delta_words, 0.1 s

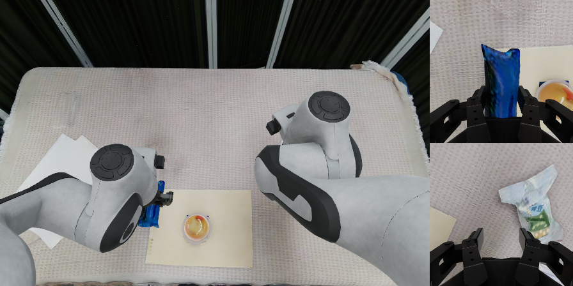R 198 748 252, 2 100 3, 89 -3 45, 50. L -171 765 147, -1 100 -1, 100 1 -7, 42. Camera 870, 0 92 38, 100 0 0

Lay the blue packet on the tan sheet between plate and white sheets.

R right 11 down 4 away 11 tipnear 2 ccw 6 tipleft 1 close 1 L right 4 up 1 near 34 tipaway 1 ccw 2 close 1
